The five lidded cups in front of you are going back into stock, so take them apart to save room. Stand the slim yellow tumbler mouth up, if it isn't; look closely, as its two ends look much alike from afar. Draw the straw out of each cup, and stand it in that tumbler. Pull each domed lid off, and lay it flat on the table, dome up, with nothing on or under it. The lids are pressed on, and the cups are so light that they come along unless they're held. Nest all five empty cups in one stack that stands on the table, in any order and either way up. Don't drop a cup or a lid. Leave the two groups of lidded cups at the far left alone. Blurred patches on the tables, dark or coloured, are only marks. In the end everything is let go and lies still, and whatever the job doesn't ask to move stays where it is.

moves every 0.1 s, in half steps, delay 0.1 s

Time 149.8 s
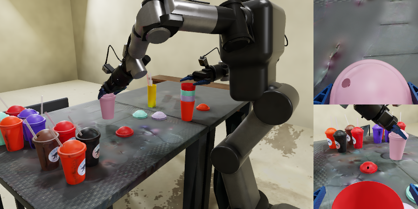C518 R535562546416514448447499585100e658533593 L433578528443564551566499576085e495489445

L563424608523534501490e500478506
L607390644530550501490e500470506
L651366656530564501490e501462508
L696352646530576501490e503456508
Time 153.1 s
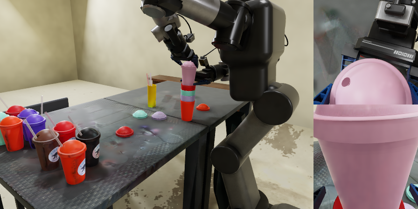C518 R535562546416514448447499585100e658533593 L541543549547565560579499439085e497470449

L499532498
L497526499
L499526498
L498528501
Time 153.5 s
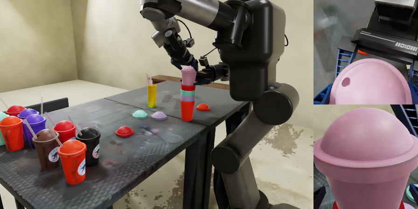C518 R535562546416514448447499585100e658533593 L541549549547565560579499439085e496472450

L499532498
L497532499
L499532498
L499532498
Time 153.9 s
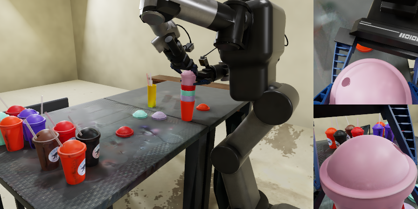C518 R535562546416514448447499585100e658533593 L541555549547565560579499439085e495475452

L499524498
R500500500500500500460 L497512499
R500500500500500500460 L498504501
R500500500500500500460
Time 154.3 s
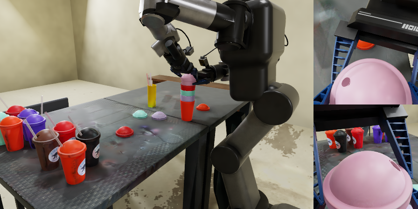C518 R535562546416514448447499585081e658533593 L541558549547565560579499439085e494477453

R500500500500500500460
R499500498500500500460
R499500498500500500460
L500490500
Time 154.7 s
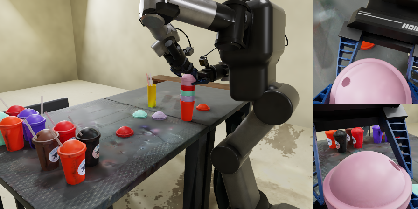C518 R535562547416514448448499585074e658533593 L541558549547565560579499439085e494477453

L500478500
L500474500
R501506502 L501470502
R501508502 L500472500
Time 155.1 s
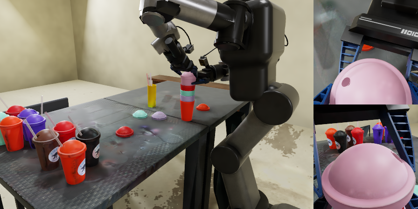C518 R535562546416514448448499585074e658533593 L541555549547565560579499439085e495475452

R500506500500500500528 L500482500
R500502500498500501528 L500494500
R500500500498500501524
R499500503500500500506
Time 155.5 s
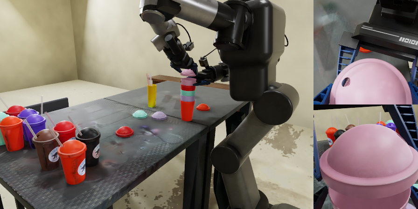C518 R535563546416514448447500585097e658533593 L541552549547565560579499439085e495474451

hold
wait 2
R510476505 L495482491
R519454513 L488468483
R529432518 L478452478
